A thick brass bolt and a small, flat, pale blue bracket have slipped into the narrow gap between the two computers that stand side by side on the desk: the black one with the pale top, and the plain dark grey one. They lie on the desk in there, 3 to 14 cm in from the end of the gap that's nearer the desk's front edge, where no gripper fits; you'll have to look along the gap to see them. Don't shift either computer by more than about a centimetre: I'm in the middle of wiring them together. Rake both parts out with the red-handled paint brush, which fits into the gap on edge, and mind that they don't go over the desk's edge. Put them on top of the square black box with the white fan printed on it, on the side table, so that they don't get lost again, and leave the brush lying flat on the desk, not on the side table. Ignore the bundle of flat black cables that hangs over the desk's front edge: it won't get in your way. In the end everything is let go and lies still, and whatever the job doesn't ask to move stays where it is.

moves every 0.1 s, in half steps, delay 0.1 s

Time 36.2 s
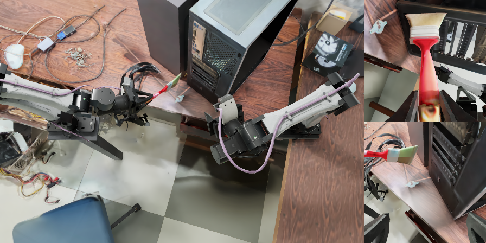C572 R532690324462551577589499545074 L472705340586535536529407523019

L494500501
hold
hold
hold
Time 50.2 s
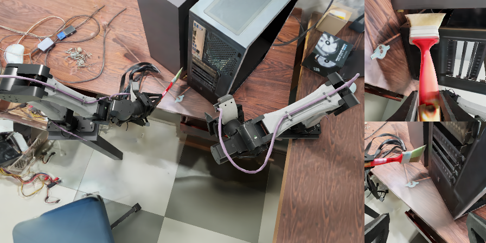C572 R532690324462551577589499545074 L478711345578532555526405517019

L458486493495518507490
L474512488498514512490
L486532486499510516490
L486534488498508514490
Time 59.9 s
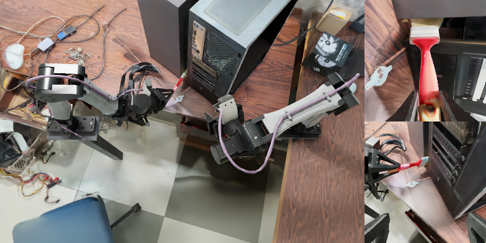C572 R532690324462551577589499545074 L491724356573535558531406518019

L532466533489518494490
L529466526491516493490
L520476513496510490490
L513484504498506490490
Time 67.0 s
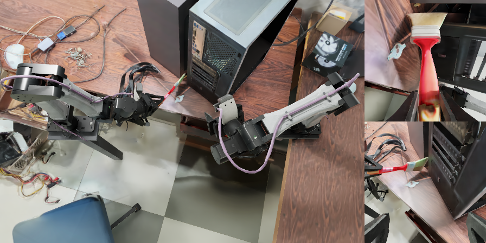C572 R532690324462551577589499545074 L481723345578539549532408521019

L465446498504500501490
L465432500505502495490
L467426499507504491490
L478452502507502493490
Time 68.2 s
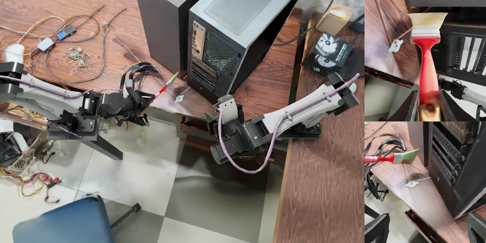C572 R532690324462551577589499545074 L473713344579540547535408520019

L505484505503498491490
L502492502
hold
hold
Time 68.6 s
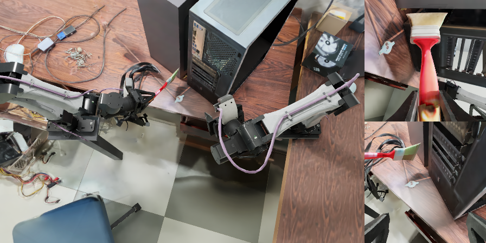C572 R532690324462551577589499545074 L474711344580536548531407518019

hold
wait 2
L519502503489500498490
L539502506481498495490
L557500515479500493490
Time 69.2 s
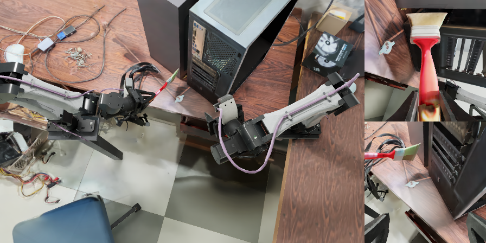C572 R532690324462551577589499545074 L475713345579538548532408520019

L565490524480500491490
L560486532482500491490
L557488535484502490490
L555490537487502492490
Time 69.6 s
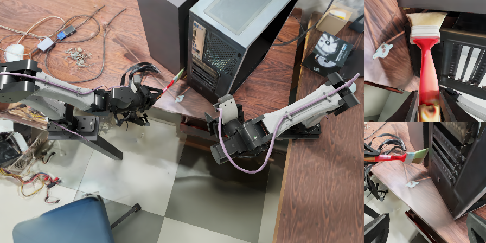C572 R532690324462551577589499545074 L482714351578541547531409528019

L553490538487502492490
L555488535488502492490
L555486537488502492490
L551490536490502489490
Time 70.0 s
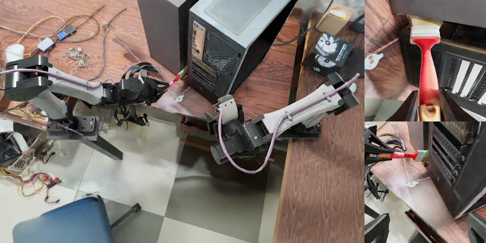C572 R532690324462551577589499545074 L489715358577543547530410532019

L547494537490502489490
L535502527492502489490
L530506519494502489490
L522506509494502489490
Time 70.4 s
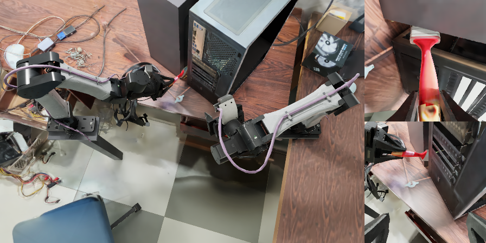C572 R532690324462551577589499545074 L492718363577543547530411534019

L517506505496502488490
L509504503496500490490
L502508498495500493490
L495510493495500497490
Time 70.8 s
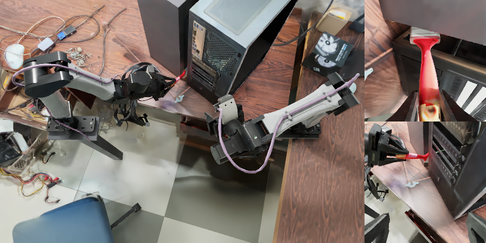C572 R532690324462551577589499545074 L493719364578541546527410534019

L492512489
L494508491
L497508494
L497508496
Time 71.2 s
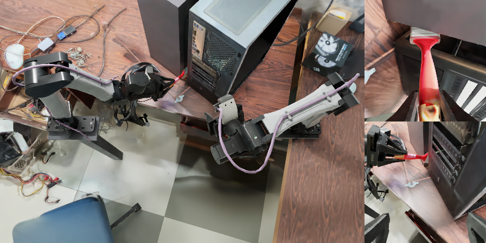C572 R532690324462551577589499545074 L492720363579540547526410534019

L498508498
L498508498
L497508496
L497508496
L498508498
L497508496
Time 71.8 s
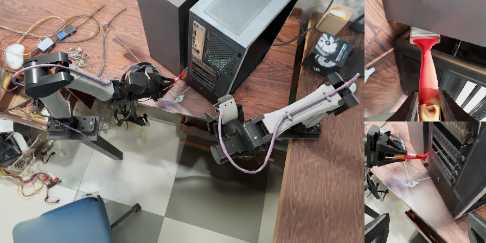C572 R532690324462551577589499545074 L492720364579540547525410535019

L499508496
L497508496
L499508496
L499508496
L497506494496500501490
L497506492495498497490
L494506489
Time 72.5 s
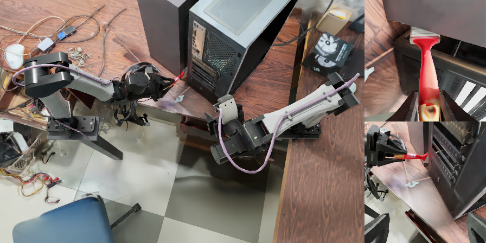C572 R532690324462551577589499545074 L492720363579540547524410536019

L492506487496498501490
L492506487
L490508489499498504490
L486508488501498508490
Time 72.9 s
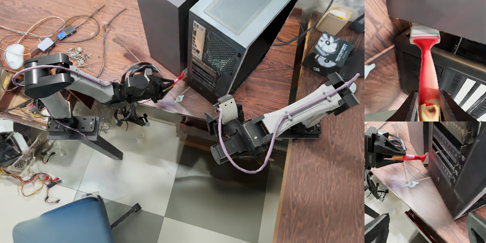C572 R532690324462551577589499545074 L492720362579539548522410537019

L484508489502498512490
L484508487502498514490
L484508487502498514490
L484508489502498514490
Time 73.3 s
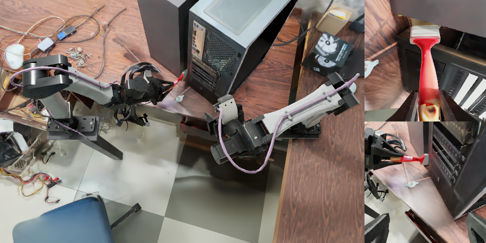C572 R532690324462551577589499545074 L491720359578540548524410536019

L482508489502498514490
L482506489502498512490
L482506489502498512490
L485506494502498510490
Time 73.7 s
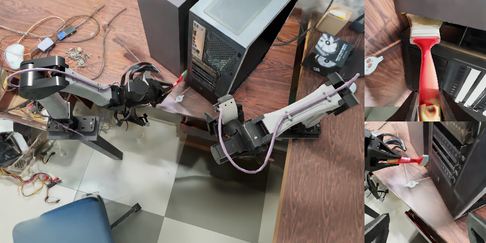C572 R532690324462551577589499545074 L490720357577541549526410535019

L486506498501498508490
L488506500501498508490
L488506502501498508490
L488506502501498506490
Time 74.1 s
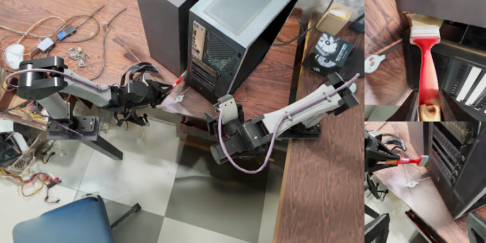C572 R532690324462551577589499545074 L490720357576542549527410535019

L488506502501498506490
L488506502501498506490
L492506503501498506490
L494506503
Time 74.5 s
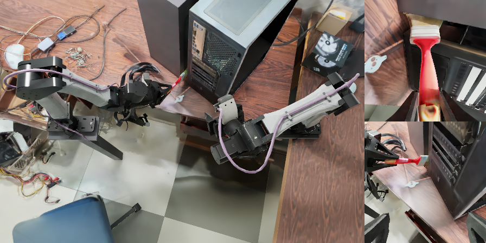C572 R532690324462551577589499545074 L489719357576543550528410535019

L496506503
L496506503
L496506503
L498506502
L498504500
L498504500
hold
L498504500
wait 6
L502494498507508507490
L502484498516514511490
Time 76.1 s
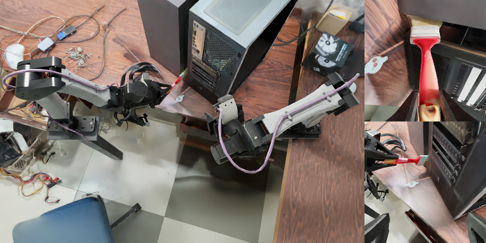C572 R532690324462551577589499545074 L489720356575543550529410533019

L508484501524518512490
L517482507528518509490
L525488514528514508490
L528488520527512504490
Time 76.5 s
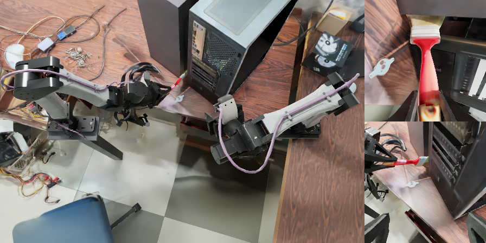C572 R532690324462551577589499545074 L488721355575546548541411521019

L528488524524510500490
L524488524520506497490
L524490524515504495490
L522492525513502496490
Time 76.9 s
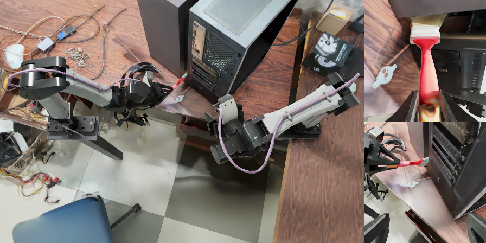C572 R532690324462551577589499545074 L490723356576545548546412510019

L520490523511502494490
L517488519507500495490
L515486518505498493490
L513484518503498491490
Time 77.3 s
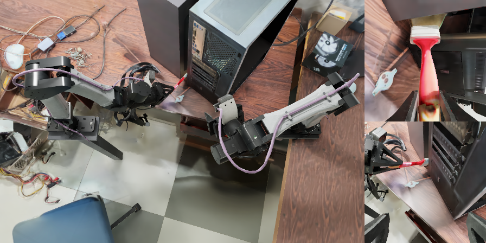C572 R532690324462551577589499545074 L491724357576544548547412506019

L513484518503498491490
L513484516503498491490
L513484514503496491490
L510484511503496493490
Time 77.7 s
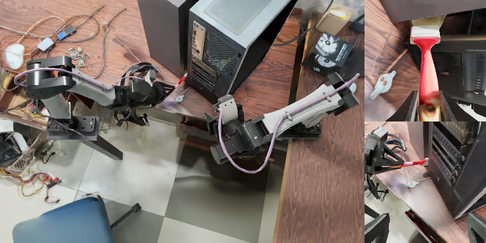C572 R532690324462551577589499545074 L492724358576543548546412506019

L507484507501498494490
L505484505501498494490
L505484505501498494490
L505484505501498494490
L505484503501498494490
L505486503501498494490
L503486504501498494490
L505486503
L503486504
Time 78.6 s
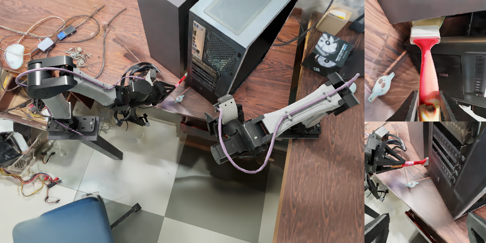C572 R532690324462551577589499545074 L492724359576543548546411507019

L503488504
L502490502
L502492500
L502494500
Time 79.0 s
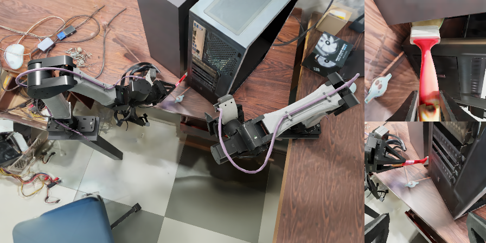C572 R532690324462551577589499545074 L493723359577542549544411507019

L502496500
L502496500
L500496500
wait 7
L498482500500504498490
L496468503497506494490
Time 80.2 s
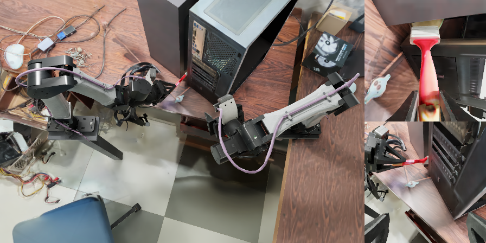C572 R532690324462551577589499545074 L492722360577541550544410507019

L509470515495508497490
L521488517494510501490
L522510512495512507490
L522524509496512511490
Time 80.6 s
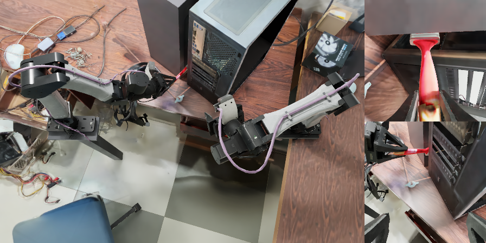C572 R532690324462551577589499545074 L494713365579535551537407507019

L519540503494512513490
L521546503494512515490
L518544499494512515490
L513542494496512515490
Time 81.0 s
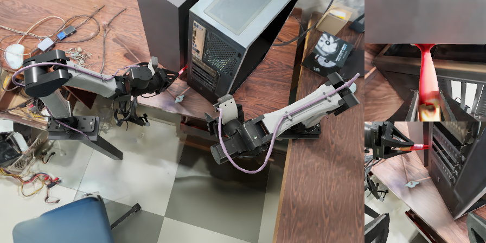C572 R532690324462551577589499545074 L497713369579536550538408508019

L508546488496512515490
L506552487499512516490
L504556485499512516490
L504558485499510518490
